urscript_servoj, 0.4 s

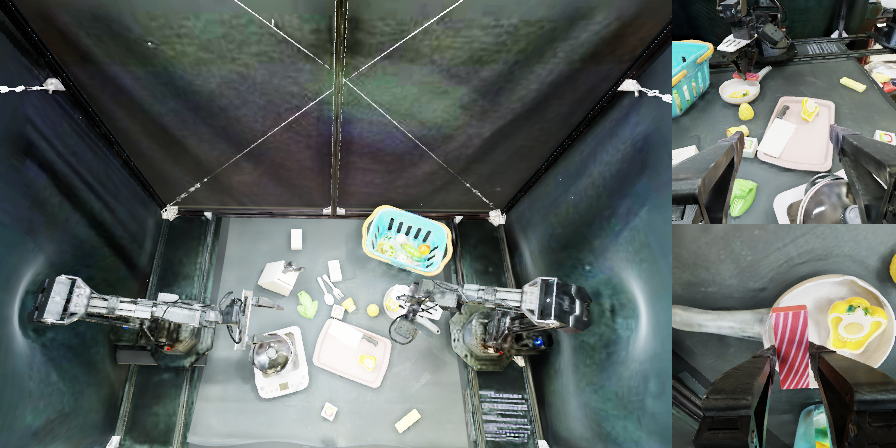R joints -18 -11 47 0 55 -79, 79 -247 61, 0 -3 -100, 47 88 -3, 23. L joints 1 -37 72 7 -24 -3, 0 145 210, -4 -98 -19, -100 5 -3, 68. Camera -198 13 1262, 43 -2 -90, 1 -100 2
servoj([-0.3191, -0.1893, 0.8211, -0.0058, 0.9570, -1.3826]) # right
rq_move(167) # right
servoj([0.0254, -0.6533, 1.2487, 0.1144, -0.4269, -0.0467]) # left
rq_move(0) # left

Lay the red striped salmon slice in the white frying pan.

servoj([-0.3251, -0.1885, 0.8063, -0.0034, 0.9504, -1.3885]) # right
rq_move(210) # right
